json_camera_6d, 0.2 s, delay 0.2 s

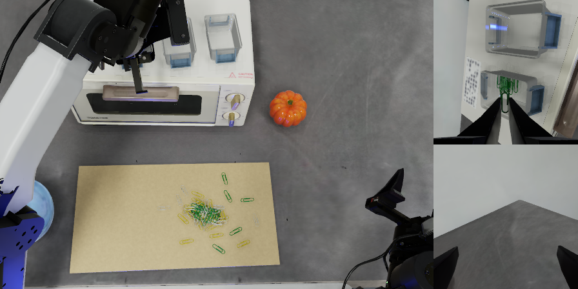R 348 73 720, 37 -80 47, 85 49 17, 88. L -130 -175 684, -3 -24 97, 14 96 24, 6. Camera 857, 7 -41 -91
{"right": {"position": [0.348, 0.073, 0.720], "rotation": [0.371, -0.336, -0.866, 0.853, 0.492, 0.174], "gripper": 0.088}, "left": {"position": [-0.130, -0.175, 0.684], "rotation": [0.990, -0.139, -0.004, 0.136, 0.961, 0.241], "gripper": 0.006}}

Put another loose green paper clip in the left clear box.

{"right": {"position": [0.348, 0.073, 0.720], "rotation": [0.371, -0.337, -0.866, 0.854, 0.490, 0.175], "gripper": 0.088}, "left": {"position": [-0.158, -0.201, 0.740], "rotation": [0.985, -0.173, 0.003, 0.166, 0.954, 0.248], "gripper": 0.000}}
